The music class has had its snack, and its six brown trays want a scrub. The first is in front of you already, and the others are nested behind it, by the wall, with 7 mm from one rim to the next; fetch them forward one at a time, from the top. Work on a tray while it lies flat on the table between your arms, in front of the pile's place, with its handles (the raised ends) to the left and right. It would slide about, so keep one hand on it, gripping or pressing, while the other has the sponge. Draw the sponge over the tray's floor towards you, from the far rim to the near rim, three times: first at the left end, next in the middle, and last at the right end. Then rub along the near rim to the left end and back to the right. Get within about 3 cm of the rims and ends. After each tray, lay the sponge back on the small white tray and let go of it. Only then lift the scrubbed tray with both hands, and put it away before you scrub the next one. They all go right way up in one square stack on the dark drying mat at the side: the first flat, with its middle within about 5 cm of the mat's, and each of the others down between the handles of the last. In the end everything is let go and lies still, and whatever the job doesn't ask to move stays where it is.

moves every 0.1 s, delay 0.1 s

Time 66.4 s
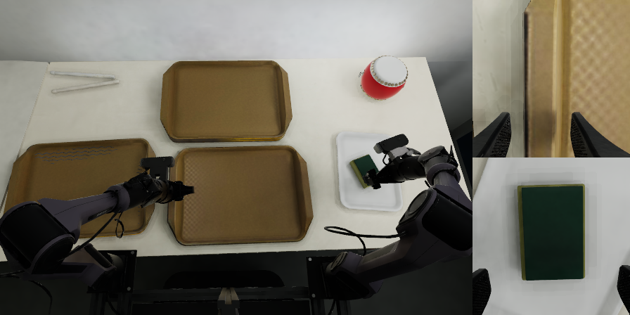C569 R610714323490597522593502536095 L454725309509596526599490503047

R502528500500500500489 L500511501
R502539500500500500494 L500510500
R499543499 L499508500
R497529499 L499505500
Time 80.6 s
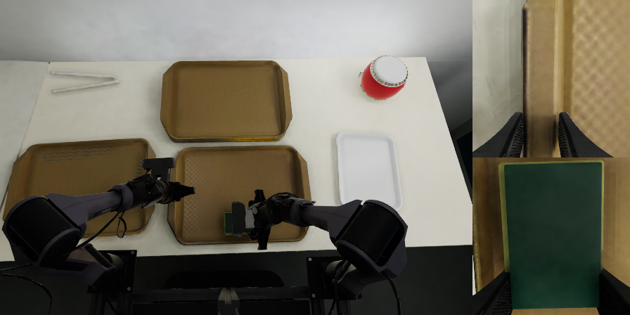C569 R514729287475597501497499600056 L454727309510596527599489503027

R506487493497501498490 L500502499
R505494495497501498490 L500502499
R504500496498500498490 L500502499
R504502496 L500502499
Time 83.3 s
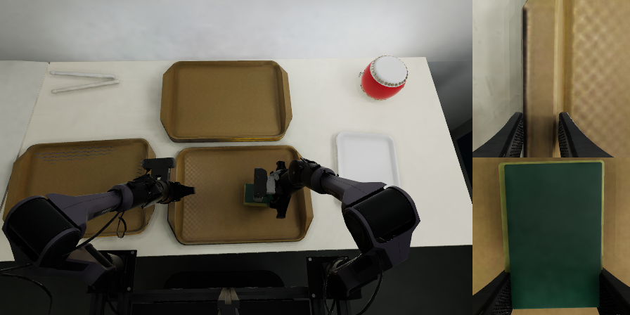C569 R530727310476597500506501600056 L454727309510596527599489503027

R517500537 L500502499
R517501538501501501490 L500502499
R517501539501501501490 L500502499
R516502536501501500490 L500502499
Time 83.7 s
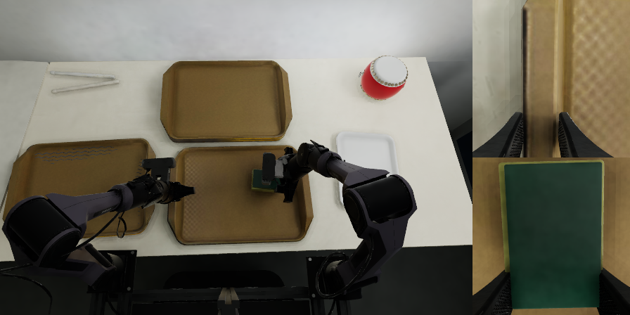C569 R536728322476597501509501600056 L454727309510596527599489503027

R517502537501501500490 L500502499
R518503538501502500490 L500502499
R517503537 L500502499
R511507525 L500502499
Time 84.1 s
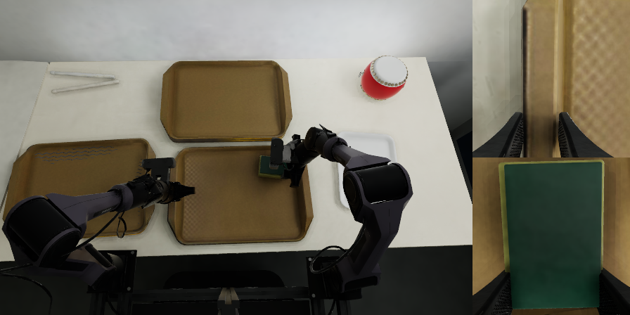C569 R542729334476597502512501599056 L454727309510596527599489503027

R505510513 L500502499
R502508490 L500502499
R503505474 L500502499
R503504465 L499502499
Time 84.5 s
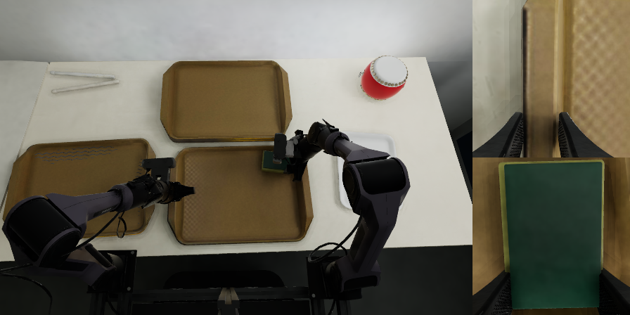C569 R544730334476597504512499599056 L454727309510596527599489503027

R503503457 L499502499
R503504452 L500502499
R502504454497499500490 L500502499
R501505453497499500490 L499502499
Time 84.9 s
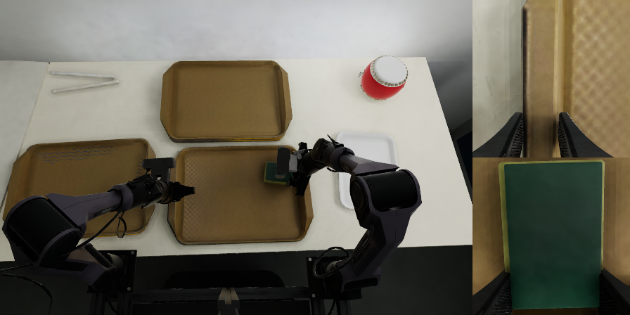C569 R545730322476597505513498599056 L454727309510596527599489503027

R502505451497499500490 L500502499
R502504453497498500490 L500502499
R502504452497498500490 L500502499
R502504450497498500490 L500502499
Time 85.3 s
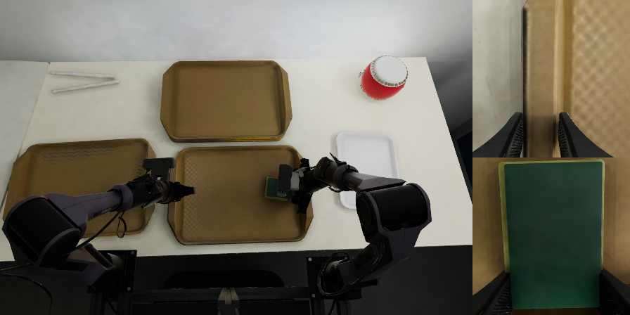C569 R546730309477597505513498599056 L454727309510596527599489503027

R502504452 L500502499
R502504451497499500490 L500502499
R503504449497499500490 L500502499
R503504451497498500490 L500502499
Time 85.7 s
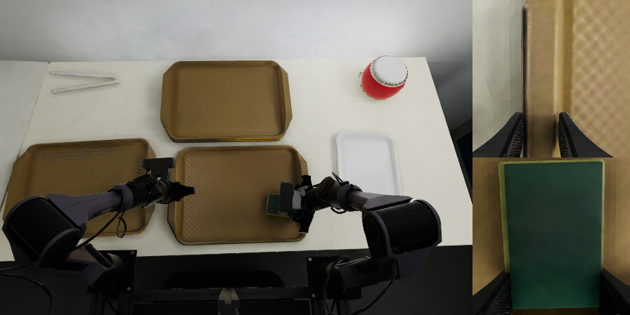C569 R546730296477597505514498599056 L454727309510596527599489503027

R487504465497497500490 L500502499
R471504479497496500490 L500502499
R462503487497497501490 L500502499
R458503488496498501490 L500502499
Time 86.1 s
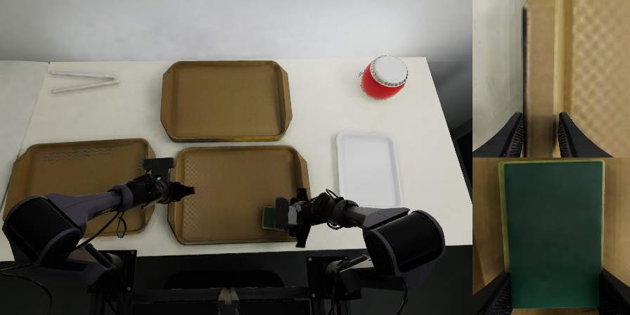C569 R539731289477597505508497600056 L454727309510596527599489503027

R455503489496499500490 L499502499
R456503491496499500490 L500502499
R457503494 L500502499
R456503495498498499490 L500502499
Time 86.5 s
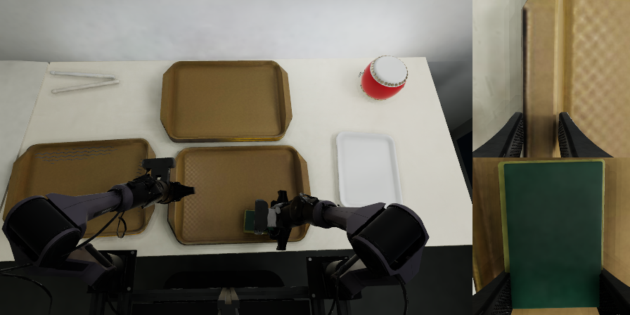C569 R525731287475597502507500600056 L454727309510596527599489503027

R456503495499498499490 L500502499
R456502495499498500490 L500502499
R455502495499497500490 L500502499
R456502496 L500502499
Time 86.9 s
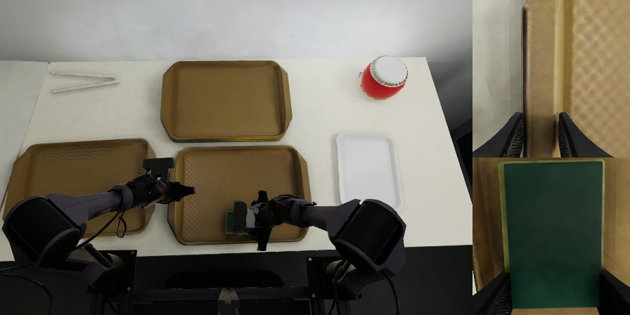C569 R511731287475597501504500600056 L454727309510596527599489503027

R455503496499497499490 L500502499
R455502496 L500502499
R456502496500497500490 L500502499
R456502495 L500502499
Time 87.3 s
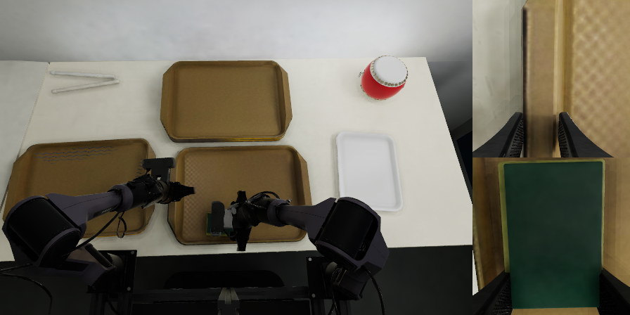C569 R497731286476597499502502600056 L454727309510596527599489503027

R455502496500497500490 L500502499
R456502496500497500490 L500502499
R470503497 L500502499
R485503498 L500502499
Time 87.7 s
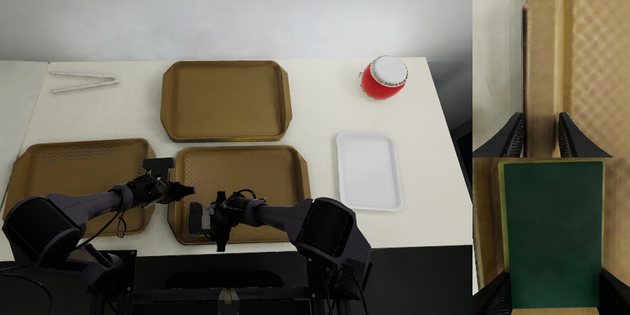C569 R484731285476597498499502600056 L454727309510596527599489503027

R509503499 L500502499
R526502501500501500490 L500502499
R538502501500502499490 L500502499
R545503502499503499490 L500502499
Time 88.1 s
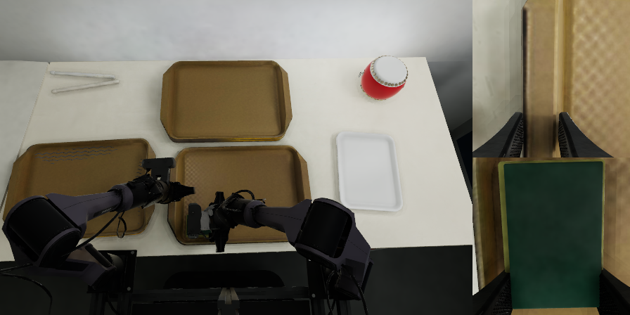C569 R488730286475597500499500600056 L454727309510596527599489503027

R547503502499503498490 L500502499
R547504502 L500502499
R547504501499503499490 L500502499
R548504501 L500502499
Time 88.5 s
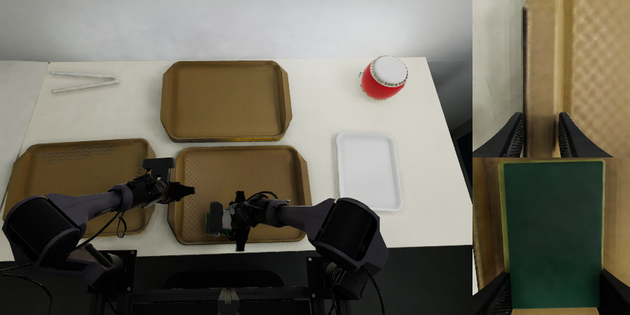C569 R503730286475597500502500600056 L454727309510596527599489503027

R547504501500503499490 L499502499
R547504501 L500502499
R547504502500503499490 L500502499
R546504502500503499490 L500502499
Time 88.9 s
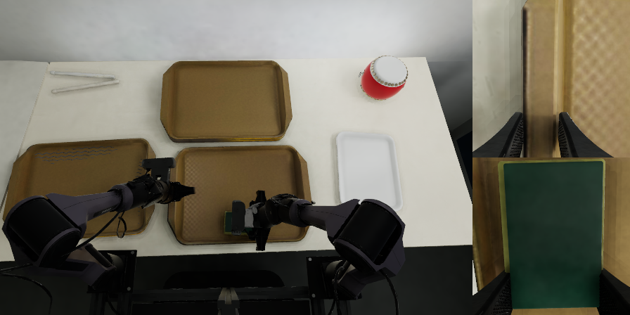C569 R517730287475597501505501600056 L454727309510596527599489503027

R546504501500503499490 L500502499
R547504501500503499490 L499502499
R548504501500503499490 L499502499
R548503500 L500502499
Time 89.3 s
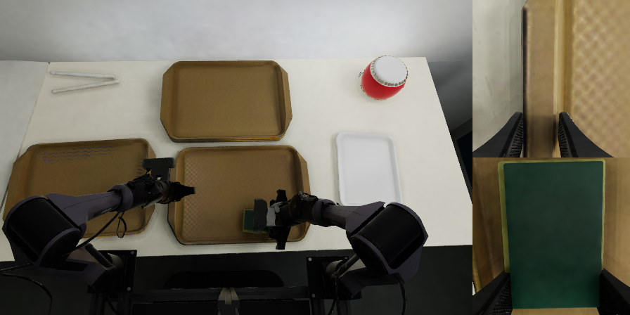C569 R531731288475597502509500600056 L454727309510596527599489503027

R544503499500502499490 L500502499
R539503498 L499502499
R532503498500501498490 L500502499
R522503498 L500502499
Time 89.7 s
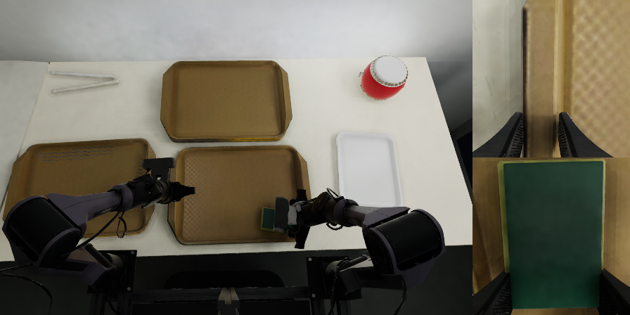C569 R543731288474597502512501599056 L454727309510596527599489503027

R514500498 L499502499
R508498498 L499502499
R503486500 L500502499
R499476502 L500502499
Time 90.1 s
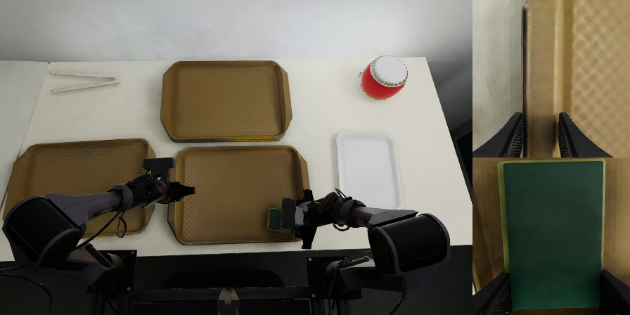C569 R547730288476597503512500599056 L454727309510596527599489503027

R498480502 L499502499
R498488504 L499502499
R498494504 L500502499
R497496505 L500502499
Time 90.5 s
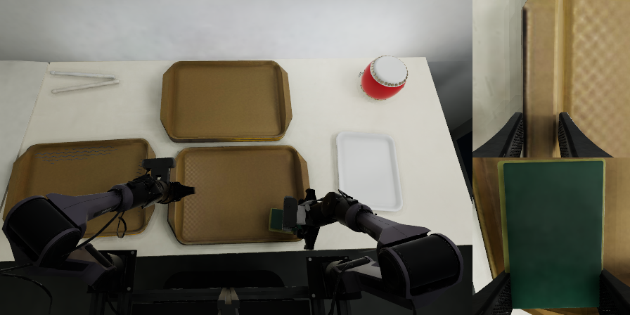C569 R547726287477597500513503599056 L454727309510596527599489503027

R497496505 L499502499
R497497506 L499502499
R498497504 L499502499
R499498502 L499502498
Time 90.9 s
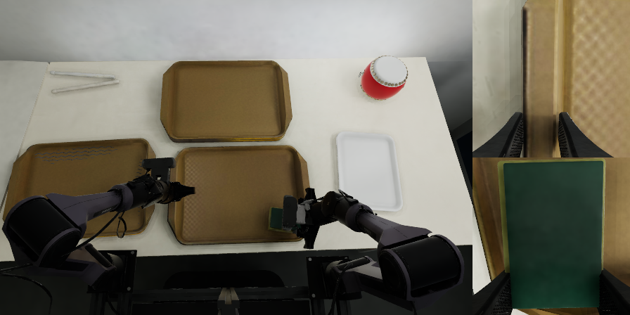C569 R547725288477597502512501599056 L454727309510596527599489503027

L500502499
L499502499
L499502498
L500502499
L500502499
R506488503499507500490 L499502499
R511476506499514500490 L499502499
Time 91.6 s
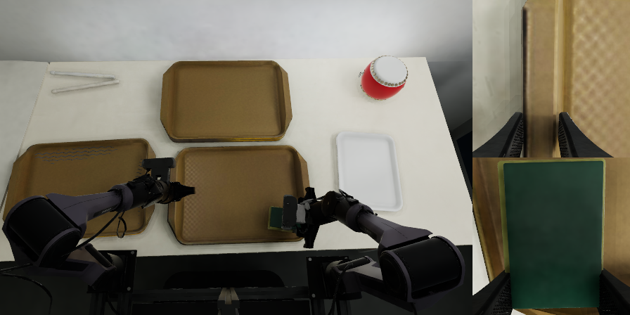C569 R546724288476597502513501599056 L454727309510596527599489503027

R523479512499519500490 L500502499
R532488515499520500490 L500502499
R537496518500519500490 L499502499
R538499520500517500490 L499502499
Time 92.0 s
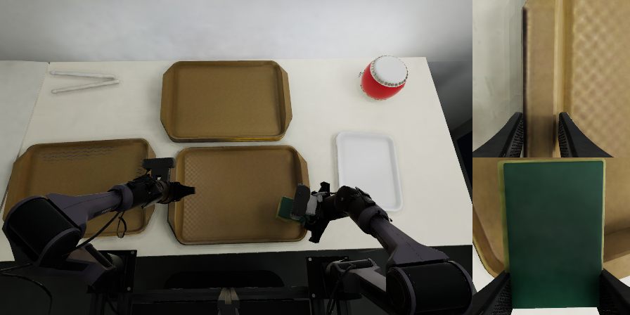C569 R555718293477597507535501594056 L454727309510596527599489503027

R539500521500516500490 L500502499
R539502520499516500490 L500502499
R539502519499516500490 L499502499
R538503519499516500490 L499502499
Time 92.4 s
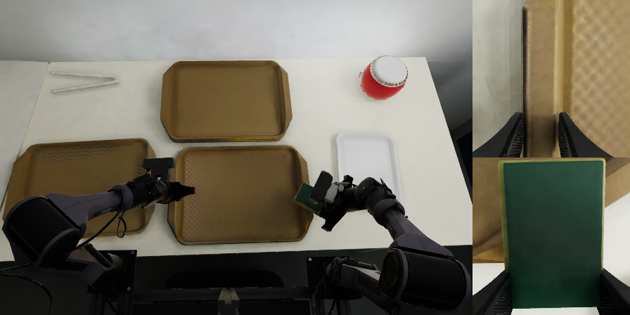C569 R569717301479597513553500585056 L454727309510596527599489503027

R538504519499516500490 L500502498
R538505519499517500490 L500502499
R539506519499517501490 L499502499
R540506519499518501490 L500502499
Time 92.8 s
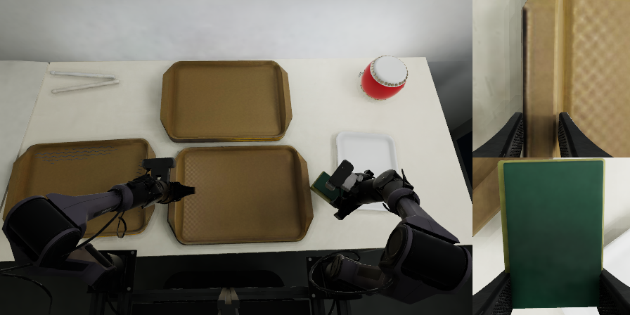C569 R581718307482597516568500574056 L454727309510596527599489503027

R540506520499518500490 L500502499
R539507520499518500490 L499502499
R539507519499518500490 L499502498
R540507519500519500490 L500502498
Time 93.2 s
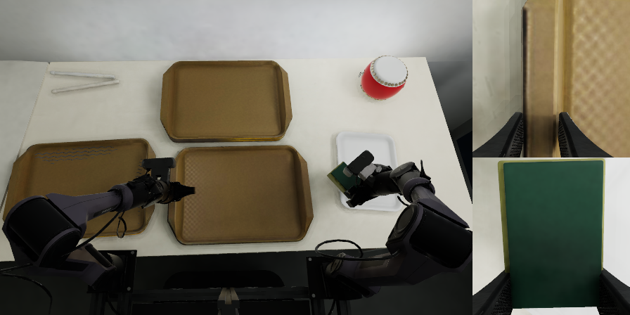C569 R594719314485597519581501559056 L454727309510596527599489503027

R539507518500518500490 L500502499
R535507516500516500490 L499502499
R529506513500514500490 L499502499
R522510510499511500490 L500502499
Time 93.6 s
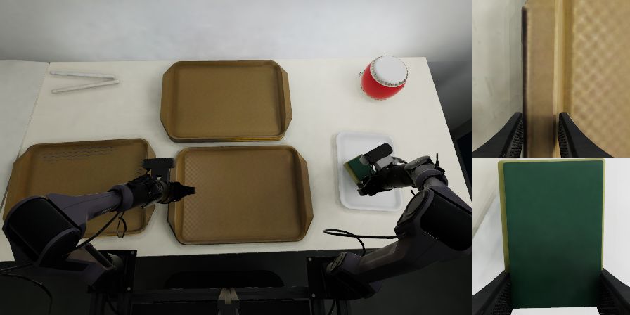C569 R605720320488597522590501544056 L454727309510596527599489503027

R516513507499508500490 L499502499
R512515504500506500490 L499502498
R511514503500505500490 L499502498
R511511503500504499490 L499502498
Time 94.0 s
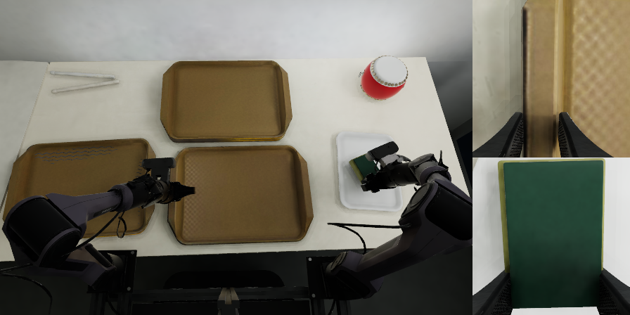C569 R609724321489597521592502539056 L454727309510596527599489503027

R508510504501503499490 L499502499
R506511503501503499490 L499502499
R504511502 L500502499
R503510501 L500502499
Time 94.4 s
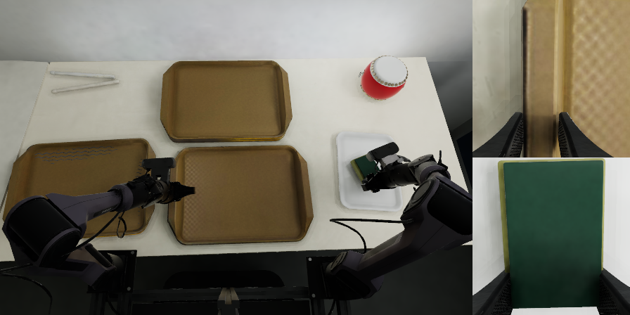C569 R610726322490597521593501537056 L454727309510596527599489503027

R502509500 L499502498
R501508499500501501540 L499502498
R501507499500501501540 L499502499
R501506498500502501531 L499502499
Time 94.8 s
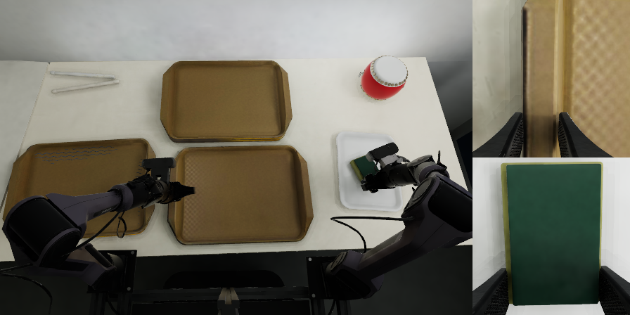C569 R610727322490597521593501538083 L454727309510596527599489503027

R501505498500502500511 L499502498
R502505498 L499502499
R502505498 L500502499
R501504498 L499502498
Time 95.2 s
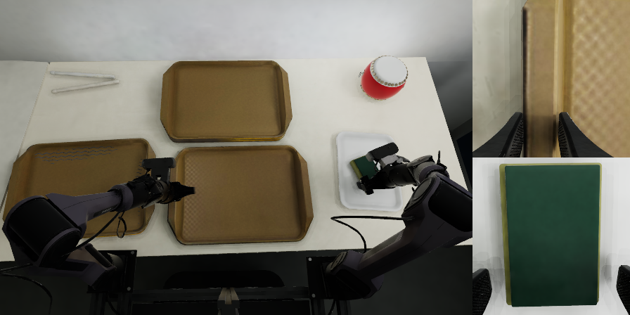C569 R611728322491597522593501537094 L454727309510596527599489503027

R499503498 L499502499
R499502499 L500502499
L499502498
L499502498
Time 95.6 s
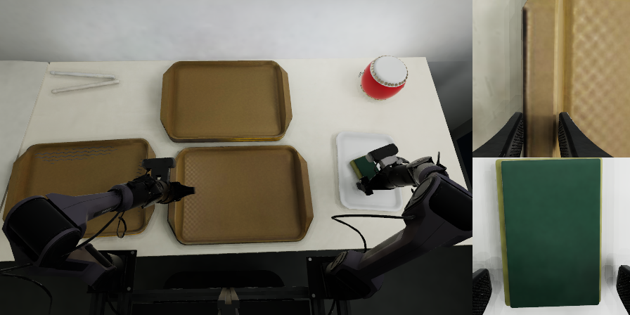C569 R611728322490597522593501536094 L454727309510596527599489503027

L500502499
L499502499
L499502498
L499502498
L499502498
L499502499
L499502498
L499502499
L499502498
R499486499500501502500 L499502498
R499472499499503504500 L499502499
R488468498499505506500 L499502498
R479469497499506508500 L499502499
R469480495499506509500 L499502498
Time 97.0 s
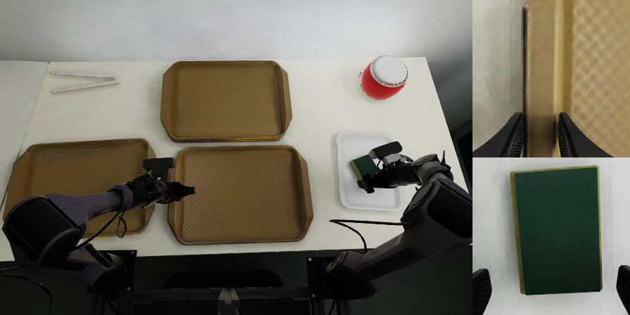C569 R608721321486597522595507531094 L454727309510596527599489503027

R461489493498506509500 L500502498
R456495492498506509500 L499502498
R456495492498507509500 L499502498
R457495493499507509500 L499502498
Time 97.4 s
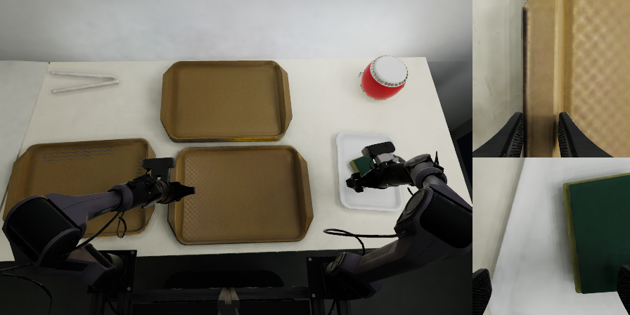C569 R595720319478595520596517524094 L454727309510596527599489503027

R458495494499507509500 L499502498
R458495495499507509500 L500502499
R458495495500507508500 L499502499
R458495496500507508500 L499502498
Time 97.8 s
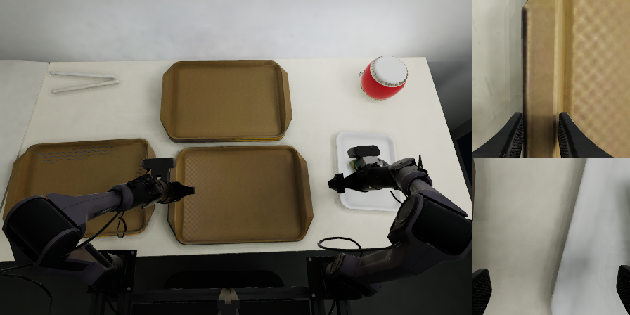C569 R581719317470593520595527517094 L454727309510596527599489503027

R459496496500508508500 L499502498
R460496496500508508481 L499502498
R460495496500508508481 L499502498
R462501497500507508478 L499502498
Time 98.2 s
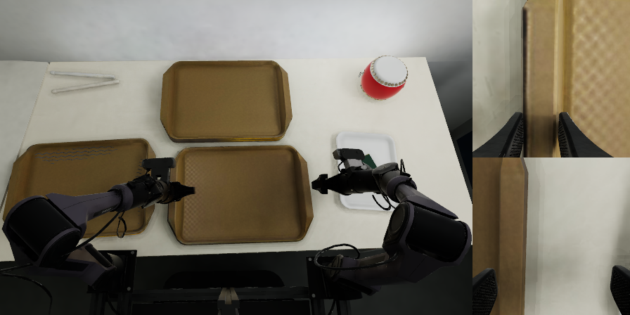C569 R567719315463591521593536508076 L454727309510596527599489503027

R465507497500507507486 L499502498
R478517500501504504493 L499502499
R490524501 L499502498
R497525502 L499502498
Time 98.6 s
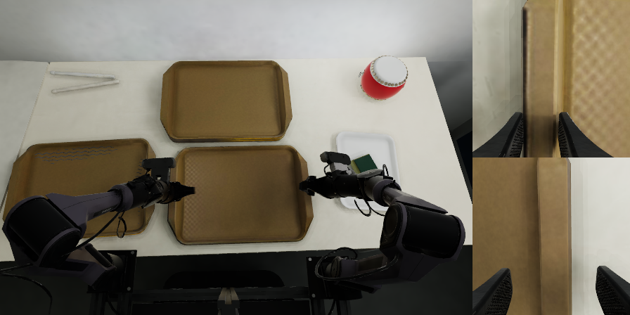C569 R559724314459588523591541502062 L454727309510596527599489503027

R499515502 L499502498
R499506502 L499502498
R499501501 L499502498
L499502498
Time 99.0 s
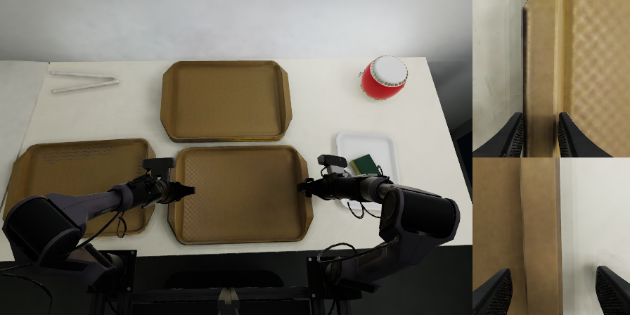C569 R559728315460588524591541502062 L454727309510596527599489503027

L499502498
L499502498
L499502498
L499502498
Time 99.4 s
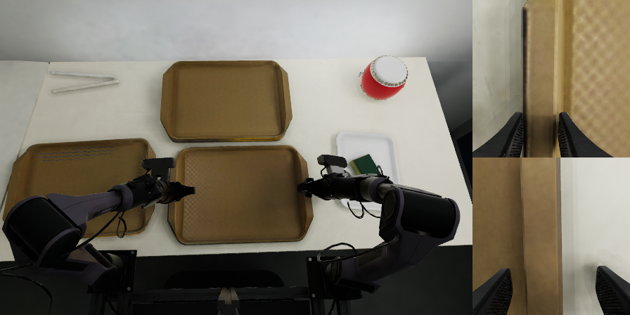C569 R559728315460588524591541503062 L454727309510596527599489503027

R499500500500500501460 L499502498
R499500500500500501460 L499502499
R499499500500500501460 L499502498
R503501501500500499472 L499502498
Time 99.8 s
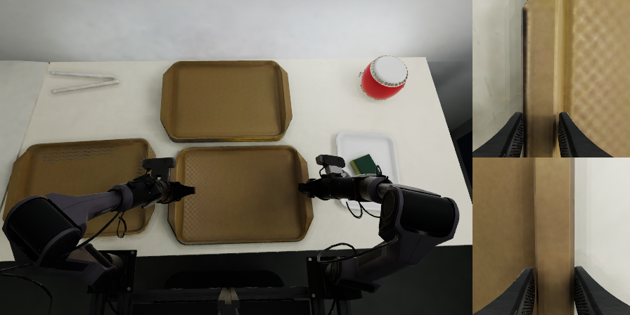C569 R557727314457587524590544504025 L455727309510596527599489503027

R505502501500501498476 L499502498
R504502501500501498476 L499502498
R504501501500501498476 L499502498
R504496501 L499497498
R504491501 L499492498
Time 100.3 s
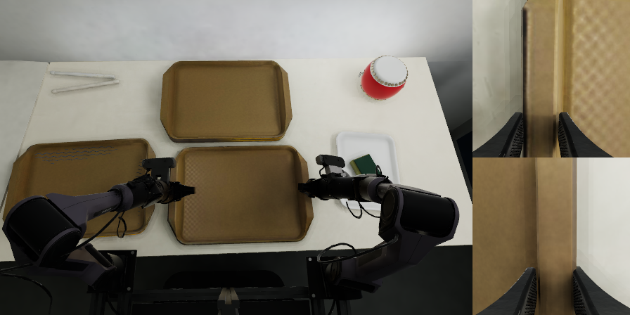C569 R557727314457587523590544503025 L455727309510596527599489503027

R504482501 L498482498
R503472503 L498472499
R502477504 L497475500
R502485505 L497483500
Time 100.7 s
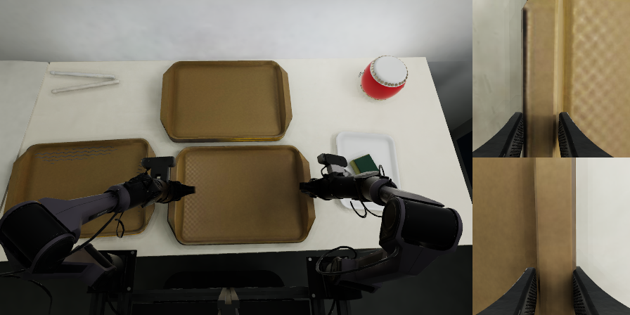C569 R557722313458588522590543501025 L455723309511596526599488502027

R501492505 L497490499
R501493505 L498492500
R502493506503499499490 L498492500
R502493506503499499490 L498493501
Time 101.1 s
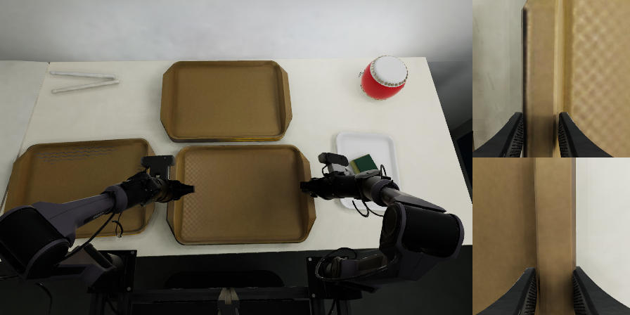C569 R557721313457588521590543501025 L455722309510596526599489502027

R502495505503499499490 L499496500
R503497504
R503498504
R502499503
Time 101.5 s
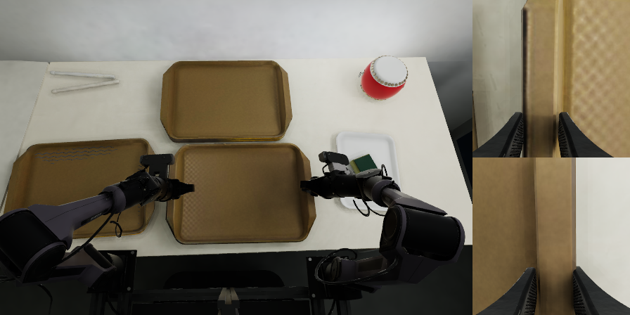C569 R557720313457588522590543502025 L455720309510596527599489502027

R502499503
R502500502
R502500502 L499501499
L498501499
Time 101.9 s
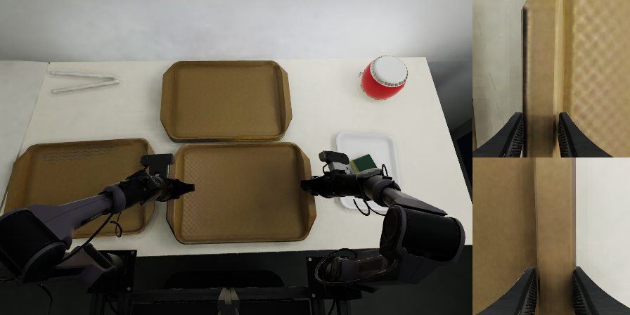C569 R557720314457588523590543503025 L455720309510596527599489503027

L498501499
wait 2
R491491500 L488491499
R480481499 L477482498
R468483498 L466484497
R462490497 L460491495
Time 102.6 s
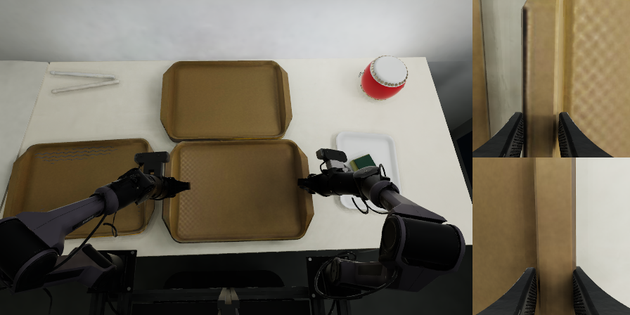C569 R552715315457587524590543504025 L450715310510596527599488503027

R459498496 L457499495
R458500496 L456502496499500501490
R458501496 L456502497
R458502496 L456502497
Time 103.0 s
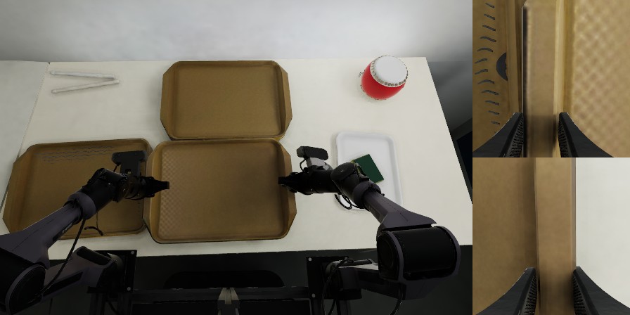C569 R538714315458588524591542505025 L435715309510596526599488504027

R458503495 L455503497
R458504495 L455503497
R459505494496501500490 L455503498
R459505494496502500490 L455502500
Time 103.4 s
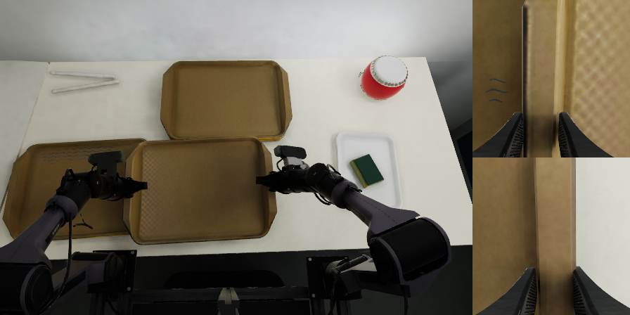C569 R523713315458587525591541508025 L421715307511596524599487507027

R459505493495502500490 L455501501503502502490
R459506492495503500490 L454501503503503502490
R458506491494504500490 L454500505503503503490
R458506491494504501490 L453499506503503503490
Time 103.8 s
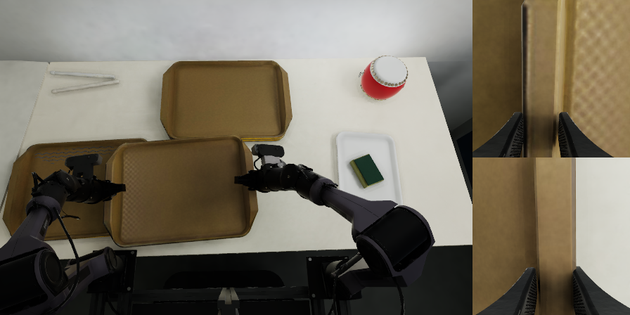C569 R509712316458587525591540510025 L407716306512596524598485509027

R458506490494504500490 L452499506503503503490
R458506490494504500490 L452499506503504504490
R458506489493504500490 L452499506503504504490
R458507489493504500490 L452499505503504504490
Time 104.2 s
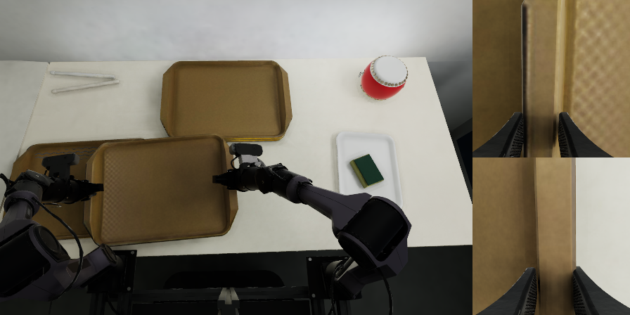C569 R495712317458587526591540511025 L393715306512596525598485509027

R458507488493504499490 L452500504502504503490
R459506487492504499490 L452500504502504503490
R460505486492505499490 L453500504502504503490
R460505486492505498490 L453501504502504503490
